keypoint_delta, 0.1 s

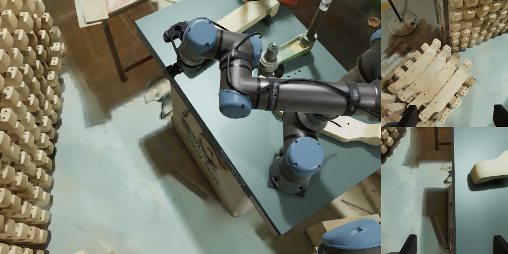R -20 912 627, -14 92 35, 86 -6 51, 87. L -182 805 -134, -49 86 13, 30 3 95, 87. Camera 1240, 0 91 42, 100 0 0

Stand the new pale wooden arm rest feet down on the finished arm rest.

R464551536527500554553491481
